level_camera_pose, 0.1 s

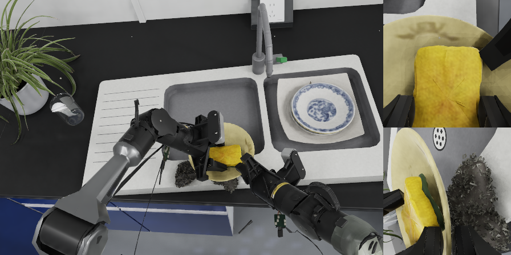R 10 723 279, -53 56 64, 38 83 -41, 5. L -42 715 321, 59 81 0, 1 -1 -100, 45. Camera 855, -14 86 49, 99 16 0
R503681320447556564538583459005 L489679330559581500501499400045

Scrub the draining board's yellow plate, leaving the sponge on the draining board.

R502678321446553565535585461000 L494679336560580502501501400040
